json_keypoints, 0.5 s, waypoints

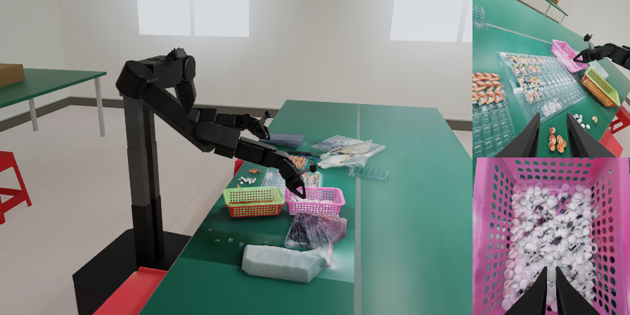R 681 -104 57, 49 13 -86, 27 -96 1, 9. L 404 313 150, 74 -62 -25, -42 -72 55, 29. Camera 989 -1731 815, -32 88 -34, 94 34 0
{"right": {"points": [621.3, -118.8, 159.9, 676.8, -89.7, 56.5, 684.7, -117.5, 56.9]}, "left": {"points": [315.0, 387.7, 180.5, 393.7, 295.5, 163.4, 414.0, 330.7, 136.5]}}

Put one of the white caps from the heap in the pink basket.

{"right": {"points": [622.7, -118.9, 152.5, 679.4, -92.4, 49.4, 685.5, -116.4, 49.6]}, "left": {"points": [315.1, 387.6, 180.6, 393.6, 295.0, 163.9, 414.3, 330.9, 136.4]}}
